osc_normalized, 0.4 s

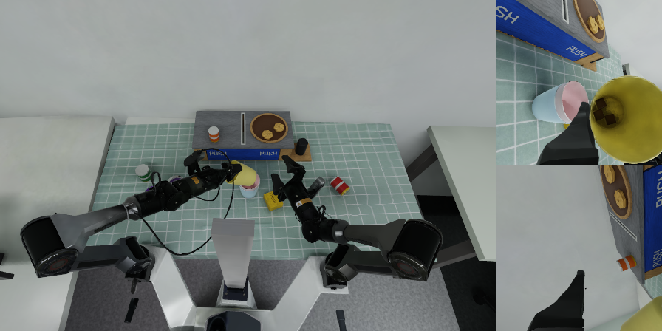R 267 -127 201, 91 41 -10, -25 32 -92, 78. L 246 32 207, 60 -66 -45, -8 -61 78, 75. Camera -162 -24 914, 52 0 -85, 3 -100 2

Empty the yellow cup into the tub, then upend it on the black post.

[-0.117, 0.253, -0.040, -0.032, 0.022, 0.184, -0.53, -0.018, 0.128, -0.006, -0.214, -0.024, 0.145, 0.33]
